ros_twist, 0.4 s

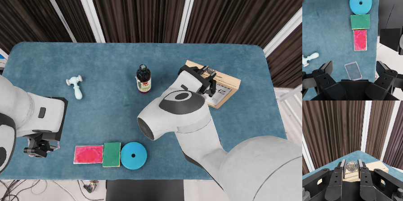R 560 -211 281, 70 -64 -30, -67 -75 3, 22. L 330 255 318, 1 3 -100, -100 1 -1, 85. Camera 225 -14 837, 37 0 -93, 3 -100 1

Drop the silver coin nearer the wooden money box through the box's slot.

right_twist: {linear: {x: 0.030, y: -0.031, z: -0.034}, angular: {x: -0.20, y: -0.33, z: 0.50}}
right_gripper: {position: 0.012}
left_twist: {linear: {x: 0.000, y: 0.000, z: 0.000}, angular: {x: 0.00, y: 0.00, z: 0.00}}
left_gripper: {position: 0.085}
